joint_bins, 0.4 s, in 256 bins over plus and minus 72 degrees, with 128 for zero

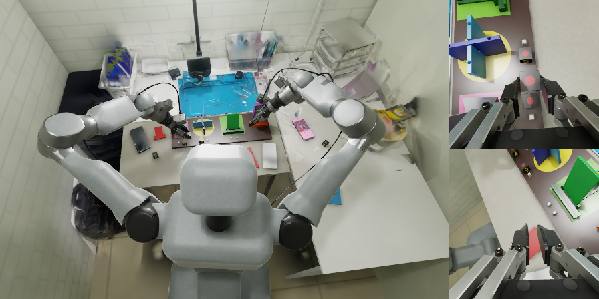R joints -114 -59 55 75 98 -22 -70, 505 -119 181, -17 60 -78, 87 -29 -41, 15. L joints 116 41 -64 -93 -67 11 48, 491 179 88, 7 -49 -87, -99 -14 0, 24. Camera -187 -14 1140, 50 1 -87, 4 -100 1

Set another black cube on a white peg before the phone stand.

128 128 128 128 128 128 128 42 133 121 132 133 136 118 130 0
